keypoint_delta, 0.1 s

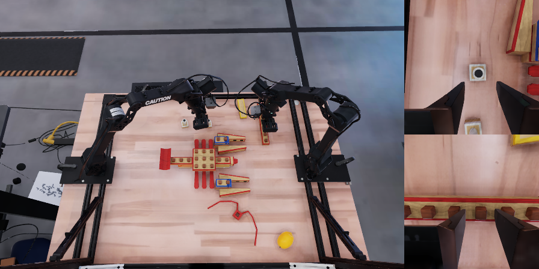R 292 990 528, 0 100 -1, -2 1 100, 32. L 11 934 521, 34 94 3, 8 0 -100, 38. Camera 1024, 0 91 42, 100 0 0

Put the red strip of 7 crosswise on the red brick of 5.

R500505500500499505500499496 L500500500500500505501500496
